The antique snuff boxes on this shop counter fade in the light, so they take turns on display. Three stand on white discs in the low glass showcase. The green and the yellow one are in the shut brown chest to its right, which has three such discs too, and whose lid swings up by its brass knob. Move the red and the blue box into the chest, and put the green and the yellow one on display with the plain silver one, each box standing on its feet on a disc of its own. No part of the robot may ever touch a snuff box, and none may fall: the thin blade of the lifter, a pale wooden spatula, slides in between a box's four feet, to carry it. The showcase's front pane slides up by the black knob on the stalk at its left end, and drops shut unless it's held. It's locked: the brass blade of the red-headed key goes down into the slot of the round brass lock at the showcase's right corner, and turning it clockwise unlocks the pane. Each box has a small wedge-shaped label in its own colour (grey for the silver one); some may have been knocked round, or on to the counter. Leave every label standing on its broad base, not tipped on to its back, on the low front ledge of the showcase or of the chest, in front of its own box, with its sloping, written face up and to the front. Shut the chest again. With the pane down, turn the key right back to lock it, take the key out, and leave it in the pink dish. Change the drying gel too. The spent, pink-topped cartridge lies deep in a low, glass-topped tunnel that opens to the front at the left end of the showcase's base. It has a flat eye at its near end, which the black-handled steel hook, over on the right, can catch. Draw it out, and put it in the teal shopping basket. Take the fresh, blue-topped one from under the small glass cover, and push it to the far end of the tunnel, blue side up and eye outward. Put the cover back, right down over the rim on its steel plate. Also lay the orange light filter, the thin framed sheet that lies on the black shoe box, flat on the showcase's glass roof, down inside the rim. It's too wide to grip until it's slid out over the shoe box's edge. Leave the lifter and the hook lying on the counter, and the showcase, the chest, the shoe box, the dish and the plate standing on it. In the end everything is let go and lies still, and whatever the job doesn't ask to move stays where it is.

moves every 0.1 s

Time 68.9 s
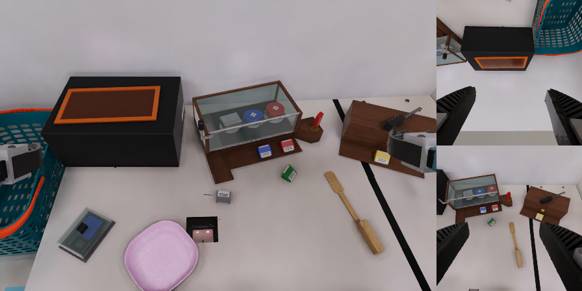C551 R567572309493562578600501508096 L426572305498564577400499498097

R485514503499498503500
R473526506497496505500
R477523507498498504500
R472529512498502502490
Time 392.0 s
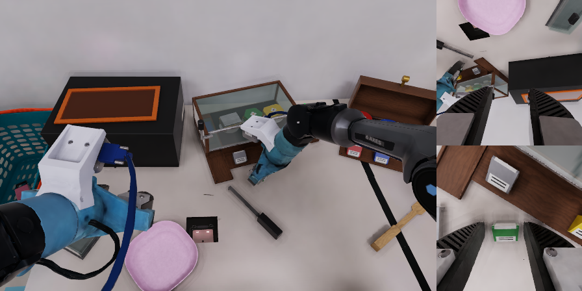C551 R525652348478596520568500574052 L461600305514577562402500522048

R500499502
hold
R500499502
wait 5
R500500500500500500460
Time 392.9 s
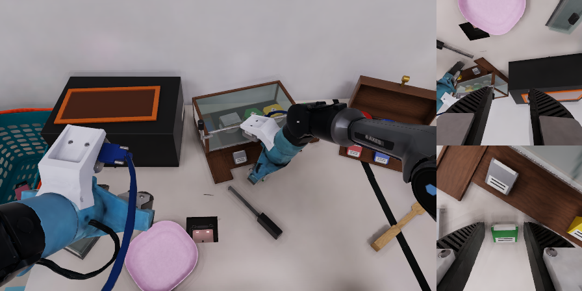C551 R525651348478595520568500574046 L461600305514577562402500522048

R500500500500500500460
R500500500500500500460
R500500499500500500467
R500500500500500500467
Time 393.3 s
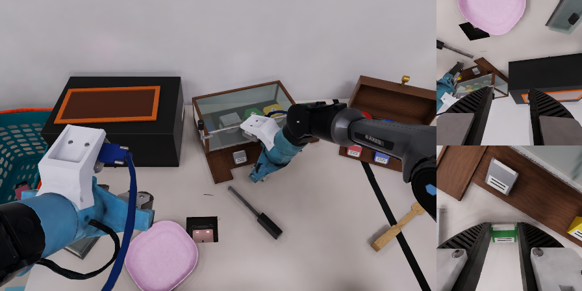C551 R525651348478595520568500574034 L461600305514577562402500522048

R500500500500500500467
R501488500
R501477501
R502471512500512500490
R504469522500523501490
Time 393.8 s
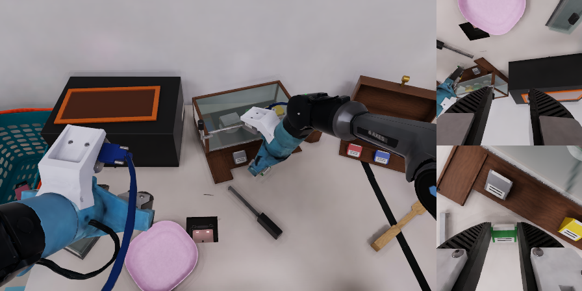C551 R525646351479595522572500569034 L461600305514577562402500522048

R506480531500532501490
R508493535499535500490
R508511529497532500490
R507522523497527499490
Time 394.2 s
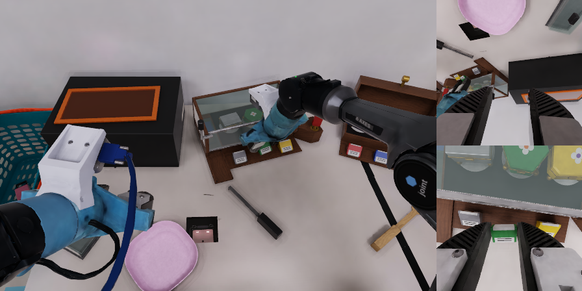C551 R527643363488595529592500539034 L461600305514577562402500522048

R505524512497517499490
R503522505499508499490
R500512502
R499504501
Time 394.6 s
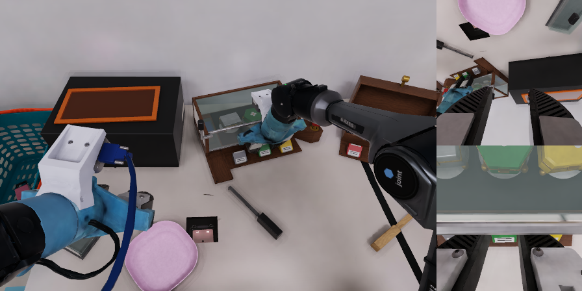C551 R527649366491595529596500529034 L461600305514577562402500522048

R500503499
R501503497
R501503497
R501503497
R501502497
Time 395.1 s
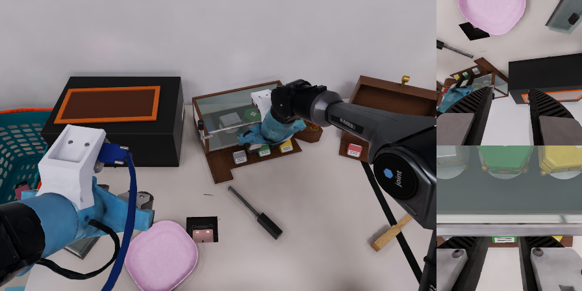C551 R527650366491595529596500529034 L461600305514577562402500522048

R500501498
hold
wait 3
R501500500500500500515
R500500500500500500515
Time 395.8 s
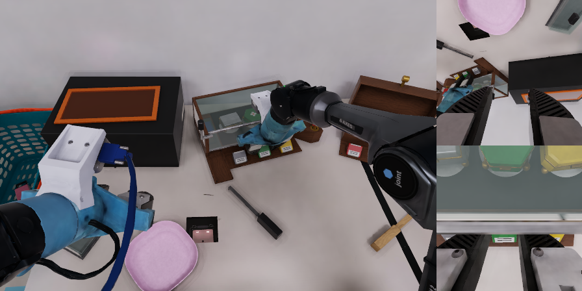C551 R527650366492595529596500529039 L461600305514577562402500522048

R500500500500500500513
hold
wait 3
R503485498
R505470496500501500500
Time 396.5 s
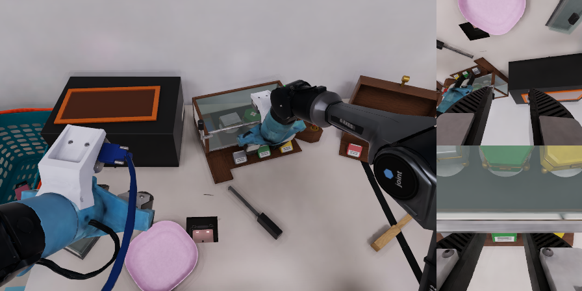C551 R528649365492595529596499529047 L461600305514577562402500522048

R524455495503505500500
R541445498506509501500
R562447501510513500500
R578454502511516499500
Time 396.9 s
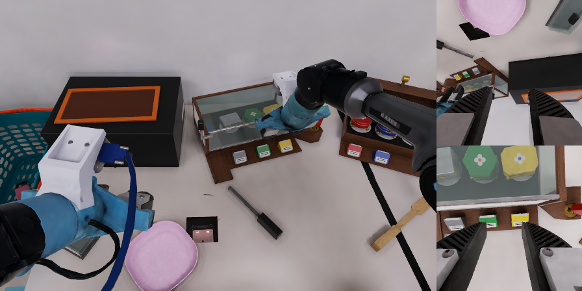C551 R540633364494593537598498520047 L461600305514577562402500522048

R584461503512517499500
R584462508513517500500
R582463516514517500496
R581464522515516499500
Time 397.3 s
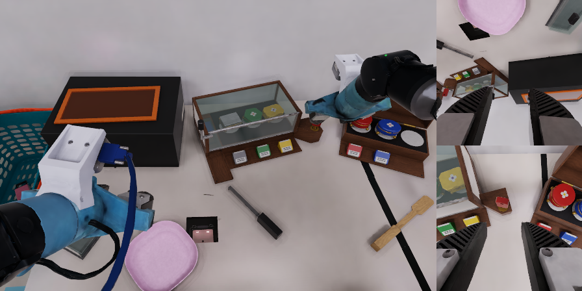C551 R567621367503587549600497499045 L461600305514577562402500522048

R580469531515516499500
R579472539515515499500
R576473548515515499500
R574478552514514499500
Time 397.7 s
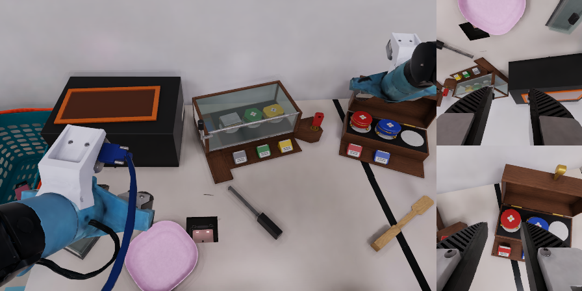C551 R593614378515579560598496481044 L461600305514577562402500522048

R569481551513514500500
R567482550513513500500
R554484541511511501500
R542486532510509501500
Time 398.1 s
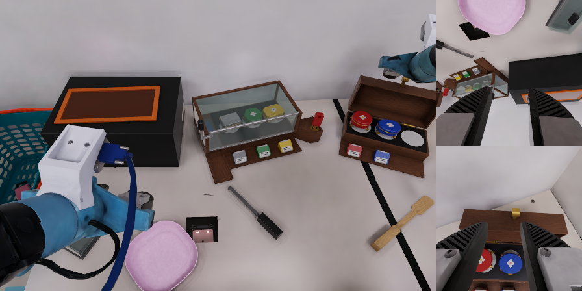C551 R614610392525571565594497467044 L461600305514577562402500522048

R524490519507506501500
R511492510505503501500
R504494505503501501500
R504494504
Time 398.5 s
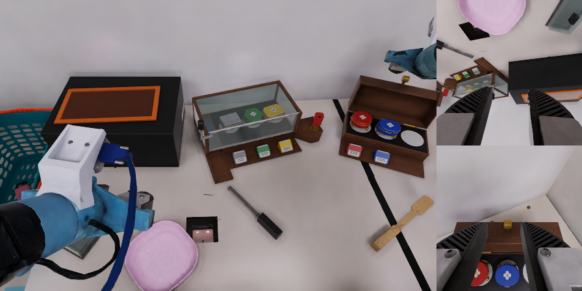C551 R617610395527569567593499464044 L461600305514577562402500522048

R504494504
R503494504
R502495502
R501497502
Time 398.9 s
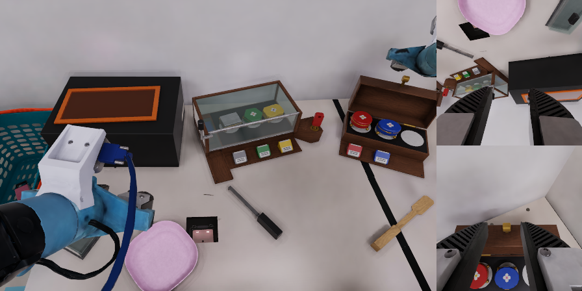C551 R618608396527569568593499463044 L461600305514577562402500522048

hold
hold
hold
hold
R501509502
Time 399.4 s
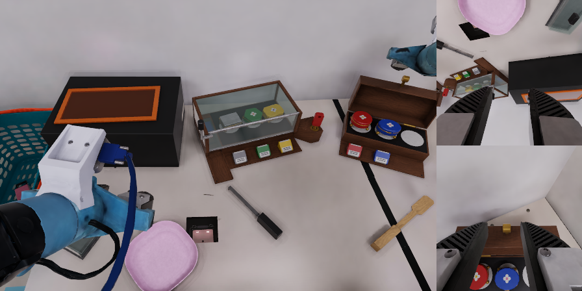C551 R618608396527568568593500464044 L461600305514577562402500522048

R502518504
R503526508
R504533510
R504530510
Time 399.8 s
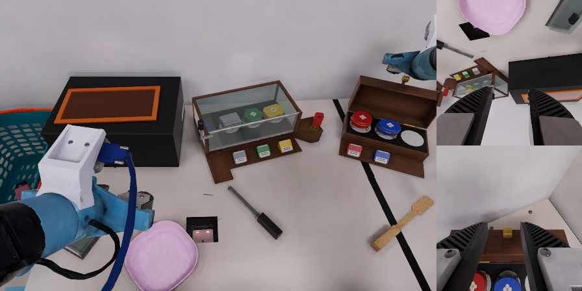C551 R619614399527567569593500464044 L461600305514577562402500522048

R505524510
R503513506
R502503503
R501497501
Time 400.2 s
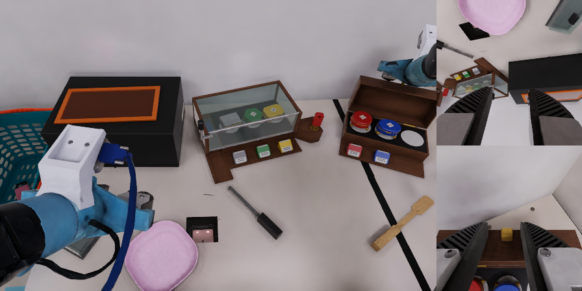C551 R620620401526569568593500464044 L461600305514577562402500522048

R501496500
R501498500
R501498500
R501498500
hold
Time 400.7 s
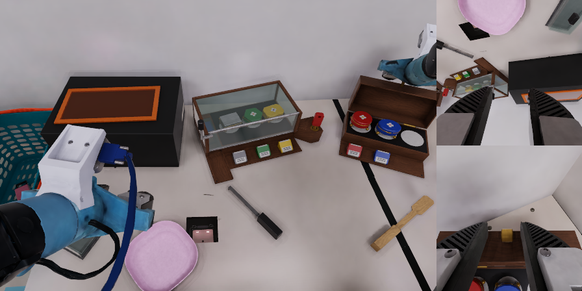C551 R620620401526569568593500464044 L461600305514577562402500522048

hold
hold
hold
R500499500500500500460
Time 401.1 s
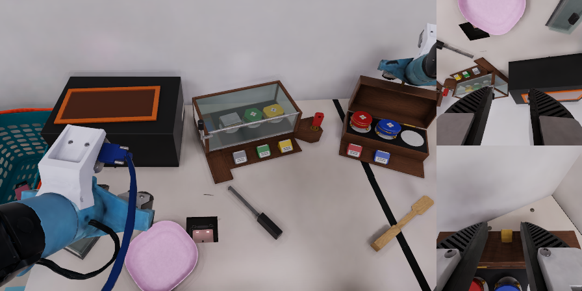C551 R620619401526568568593500464037 L461600305514577562402500522048

R500499500500500500460
R500500499500500500470
R498500500500500500487
R497500500500499500487
R497500500500499500487
R494497488498500500490
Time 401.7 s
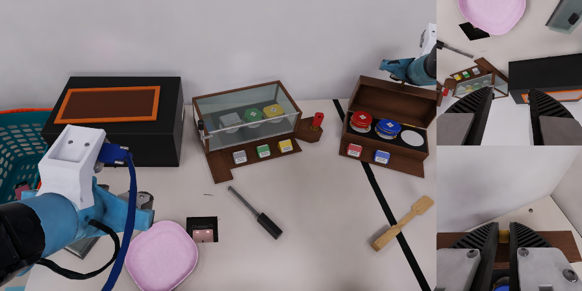C551 R621619401527568568593500463014 L461600305514577562402500522048

R488494477497499501490
R486495467496500502490
R485497462495500502490
R485501461494500502490
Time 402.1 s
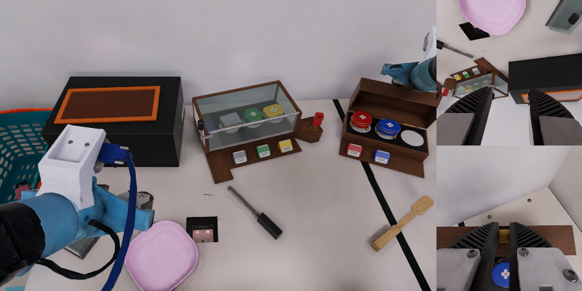C551 R617617391526571566593500463014 L461600305514577562402500522048

R484505460494500502490
R484510460494500502490
R484514461494500502490
R486518464495500502490
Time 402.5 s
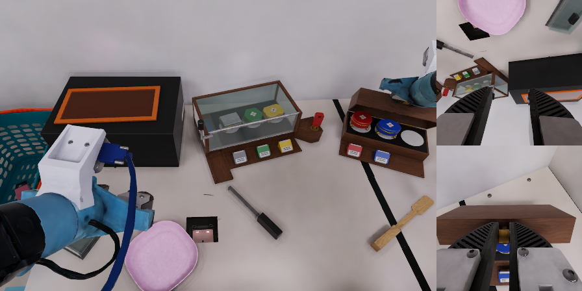C551 R612620379524576561593500463014 L461600305514577562402500522048

R487520467496500501490
R488523470496499501490
R488526473496499501490
R489529476496499501490
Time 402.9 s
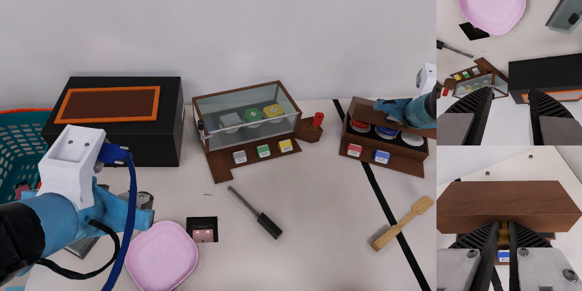C551 R608628369523579557593500463014 L461600305514577562402500522048

R490532478496500501490
R491532482496500501490
R492531485495499501490
R494527489496499501490
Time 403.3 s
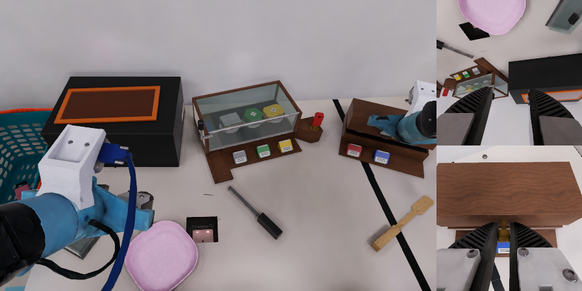C551 R607636365522580556593500463014 L461600305514577562402500522048

R495525491496499501490
R495520492496499501490
R496515494496500501490
R496512495497500501490
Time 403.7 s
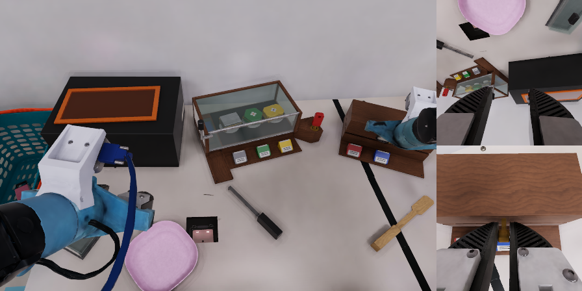C551 R606639364522580555593500463014 L461600305514577562402500522048

R496511495497499501490
R497511495497499501490
R497511495497499501490
R497509496497499500490
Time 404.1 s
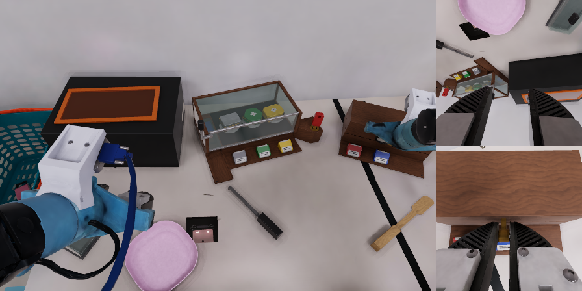C551 R606640364522581555593500463014 L461600305514577562402500522048

R497507496
R497505497
R497505497
R498505497
R498504497
R498504497498500500527
R498504497498500500527
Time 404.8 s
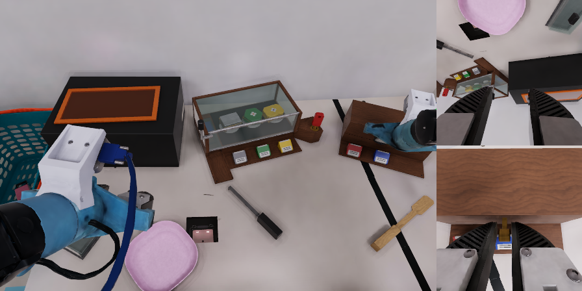C551 R605641363521582554593500464027 L461600305514577562402500522048

R498504498499500501521
R504497501
R505494503
R505493504
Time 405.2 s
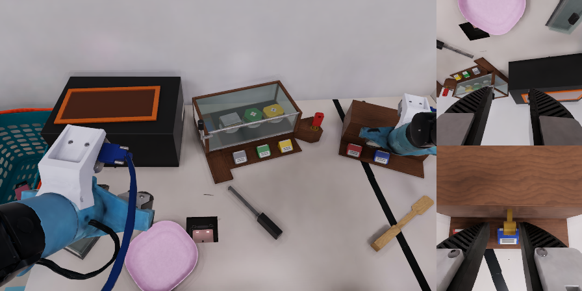C551 R604643362520583552594499465039 L461600305514577562402500522048

R505494504
R499478499
R494463495
R472450499502497499500
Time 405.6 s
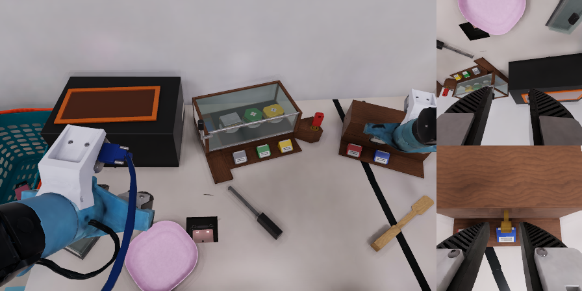C551 R604637361521582553593500464039 L461600305514577562402500522048

R451445505502494499500
R429455514502492500500
R422465519502491499500
R421482521502491499500
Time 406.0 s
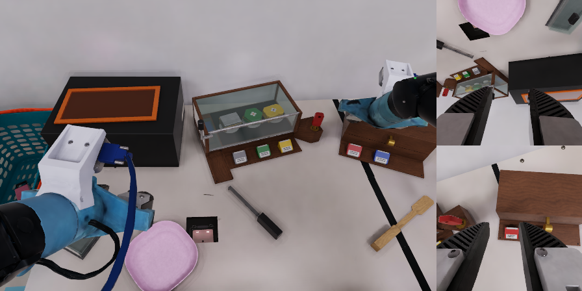C551 R582622367515580558596501473039 L461600305514577562402500522048

R424495521502492498500
R441505517501494498500
R456508513501496498500
R477505507
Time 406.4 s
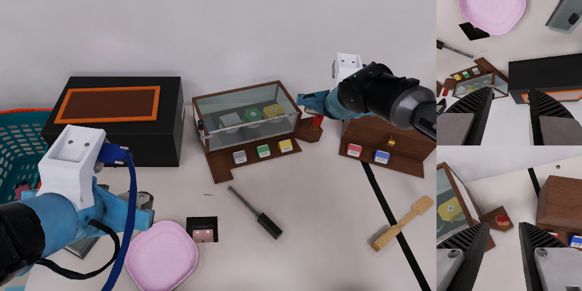C551 R562623373511579560598501480039 L461600305514577562402500522048

R491502504
R498500502
hold
hold
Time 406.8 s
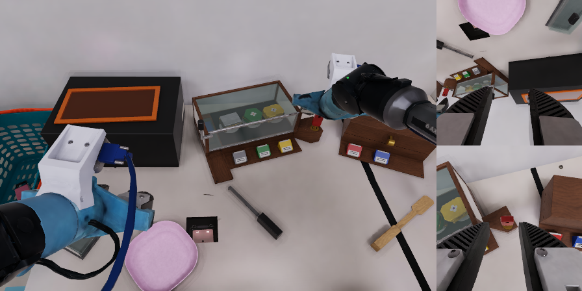C551 R561623373512579560598501480039 L461600305514577562402500522048

hold
hold
hold
hold
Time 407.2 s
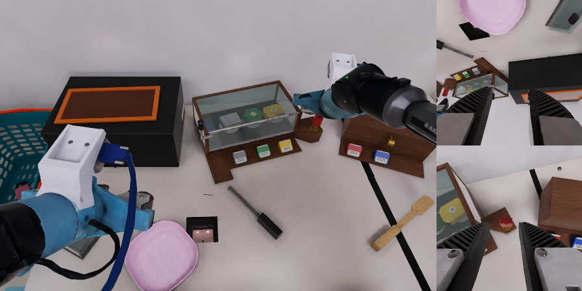C551 R561623374513579560598500480039 L461600305514577562402500522048

hold
hold
R502507503
R504515507
R504521510500500500495
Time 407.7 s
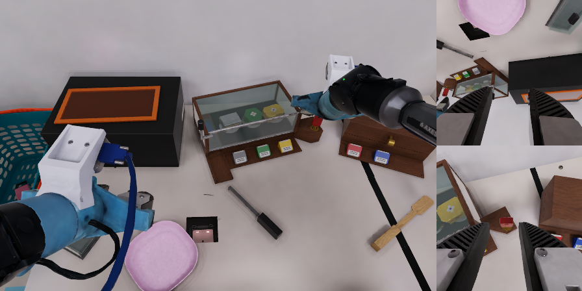C551 R561626375513579560598499480038 L461600305514577562402500522048

R503525511500500501495
R504523509500500501495
R504521507
R503513504
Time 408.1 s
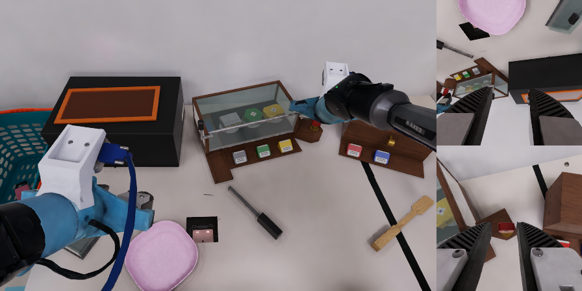C551 R562631378513579560598499480033 L461600305514577562402500522048

R502508502
R499507500
R499507500
R499507500
R499507500
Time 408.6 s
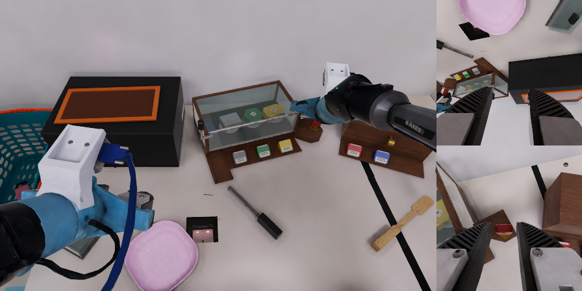C551 R563632378513579560598499480033 L461600305514577562402500522048

R498506500
R498504499
R499502499
R498501499
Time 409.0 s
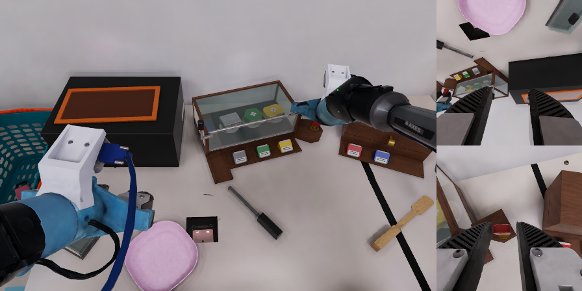C551 R563633378513579560598500479032 L461600305514577562402500522048

hold
hold
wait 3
R499500500500500500467
R499500500500500500467
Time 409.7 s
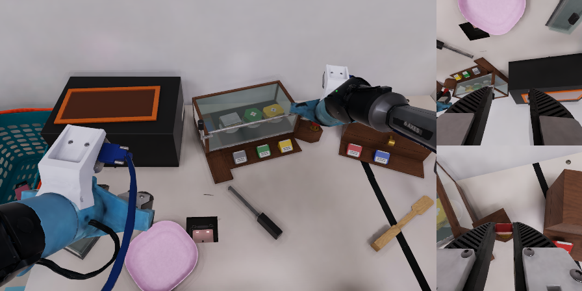C551 R563634378512579560598500480022 L461600305514577562402500522048

R501499500500500500479
R502499500500500500479
R502499500500500500479
R502499500500492500490
R501499500500484500490
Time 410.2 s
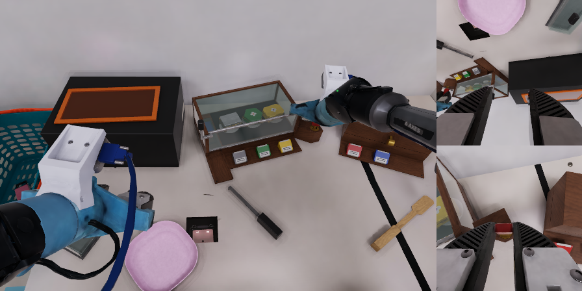C551 R562634378510579560599499486022 L461600305514577562402500522048

R500499500500477500490
R500499500501474500490
R500500499501472500490
R499500499501471499490
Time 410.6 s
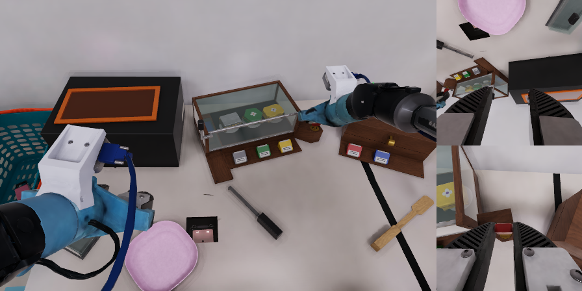C551 R562634378492579561599499514022 L461600305514577562402500522048

R499500499500472499490
R499500499500472500490
R498500499499472500490
R498500499499472500490
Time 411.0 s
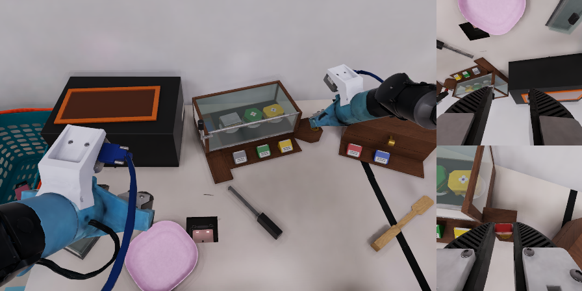C551 R562634378474579556590499543022 L461600305514577562402500522048

R498500498499472500490
R498500498499472500490
R498500498499470500490
R498500498499468500490
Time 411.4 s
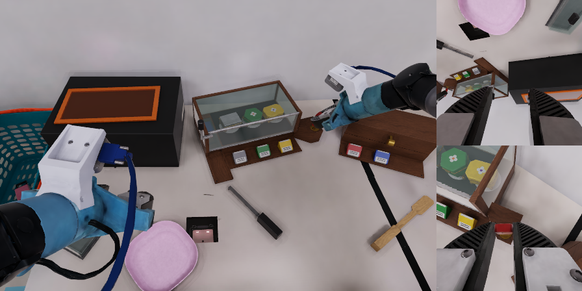C551 R562634377459580544573499569022 L461600305514577562402500522048

R499499498500471500490
R499499498500476501490
R499500498500485501490
R499500498500492501490
